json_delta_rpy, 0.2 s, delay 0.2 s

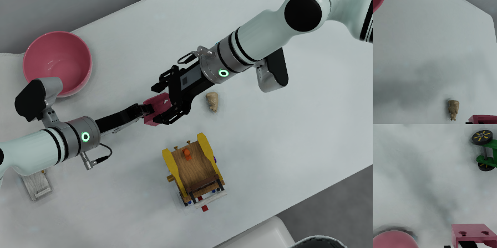R 393 -29 179, 13 66 -74, -91 38 18, 56. L 401 -2 139, 10 -76 -65, -13 -65 75, 5. Camera 171 35 949, 21 -11 -97, -47 -88 0

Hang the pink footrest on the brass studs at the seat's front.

{"right": {"position": {"x": 0.8, "y": 6.2, "z": -6.6}, "grip": 0.92}, "left": {"grip": 0.00}}
